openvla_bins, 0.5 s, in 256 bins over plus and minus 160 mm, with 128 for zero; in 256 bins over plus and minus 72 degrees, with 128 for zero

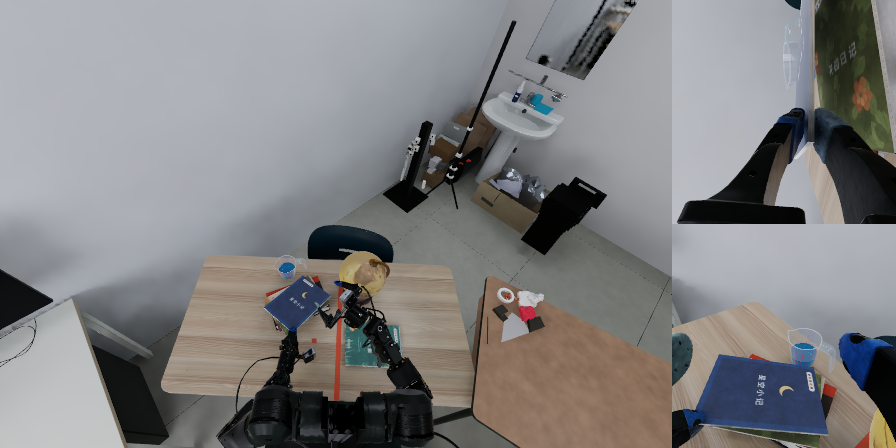R -29 234 984, -77 -48 42, 64 -61 48, 93. L -161 403 1117, 10 -64 76, -6 76 65, 4. Camera 1253, 3 -62 -79

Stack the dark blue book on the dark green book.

128 128 128 128 128 128 255 127 128 128 128 128 128 0
